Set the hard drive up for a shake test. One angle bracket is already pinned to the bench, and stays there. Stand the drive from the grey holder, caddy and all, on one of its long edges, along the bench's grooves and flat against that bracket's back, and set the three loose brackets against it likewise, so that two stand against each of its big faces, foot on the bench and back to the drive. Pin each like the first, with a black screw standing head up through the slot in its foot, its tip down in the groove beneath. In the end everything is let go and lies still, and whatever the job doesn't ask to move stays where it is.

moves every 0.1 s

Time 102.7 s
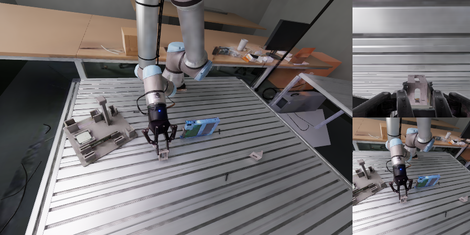C547 R508620311525556421595500530034

R500501494495500499490
R500501498
hold
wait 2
R499502500
R499504501499501500490
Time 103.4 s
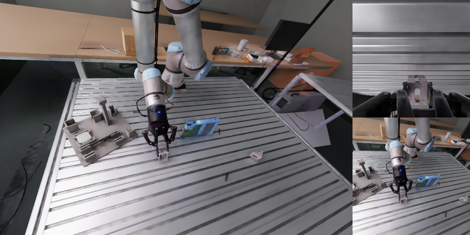C547 R508620310525553419595500530034

R499509502499501501490
R499511504
R499512506499500501490
R498511507
R498509507
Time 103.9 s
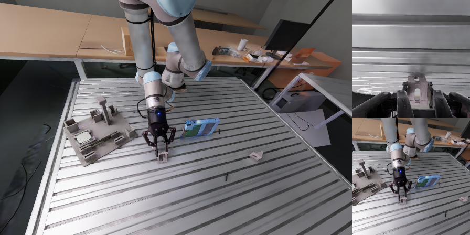C547 R508624312524552418596503529034

R498509507
R499507505
R499505504
R500504502
R500502501
